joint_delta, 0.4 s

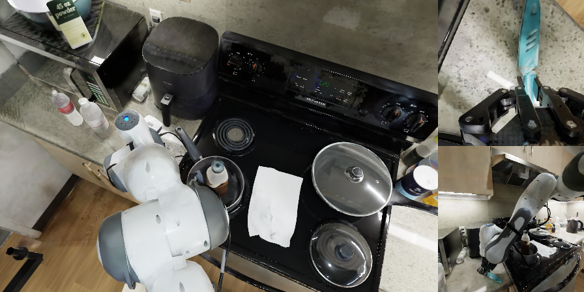R joints 23 34 12 -109 -17 151 21, 546 380 -21, 14 6 -99, -45 89 -1, 18. Camera 151 3 979, 45 12 -89, 25 -97 0

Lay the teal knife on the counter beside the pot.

R522526481530483496523530
